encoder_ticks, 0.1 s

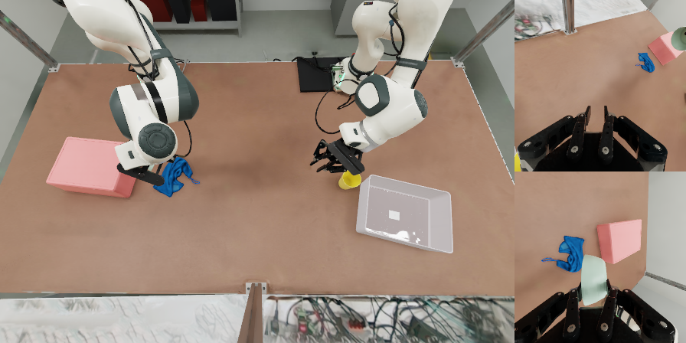R joints 37 26 -13 -86 -12 82 45, 513 -351 279, -30 -49 -82, -23 -79 56, 48. L joints -19 7 -4 -127 -48 145 53, 543 234 217, 14 -53 -84, -64 -69 33, 32. Camera 823 27 941, -34 -1 -94, 0 100 -2
2474,2345,1896,1072,1907,2979,2558,48,1830,2130,2000,598,1501,3703,2647,32

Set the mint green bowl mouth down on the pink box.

2439,2419,1855,1107,1859,2910,2576,8,1802,2094,2035,576,1807,3698,2331,32
